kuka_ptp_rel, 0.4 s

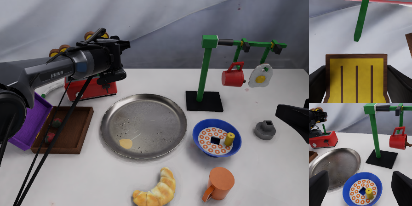R joints -25 54 -24 82 57 -92, 268 -253 242, 82 47 -33, 41 -88 -24, 75. L joints -29 131 -106 79 42 85, 604 165 185, 88 31 -37, -33 94 0, 66. Camera 17 -5 497, 73 0 -68, -1 -100 -1

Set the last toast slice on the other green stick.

R: GRIP(76.1)
L: PTP_REL {A1 0.55, A2 -0.14, A3 1.65, A4 2.87, A5 -2.09, A6 1.31}
L: GRIP(24.2)
